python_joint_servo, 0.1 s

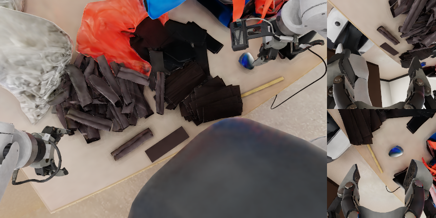R joints 13 14 2 -121 3 -34 81, 293 -406 241, 17 20 -97, 78 -62 1, 82. L joints -42 -53 46 -96 -107 57 -22, 409 167 229, -9 -22 -97, 69 -72 10, 93. Camera 184 15 989, 18 -15 -97, -64 -77 0
right.servo_j([0.222, 0.248, 0.029, -2.111, 0.053, -0.588, 1.420])
right.gripper.move(0.082)
left.servo_j([-0.728, -0.928, 0.809, -1.670, -1.871, 0.986, -0.377])
left.gripper.move(0.093)

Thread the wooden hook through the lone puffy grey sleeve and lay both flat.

right.servo_j([0.146, 0.346, 0.036, -2.094, 0.007, -0.748, 1.302])
right.gripper.move(0.076)
left.servo_j([-0.748, -0.983, 0.867, -1.724, -2.146, 0.939, -0.133])
left.gripper.move(0.092)
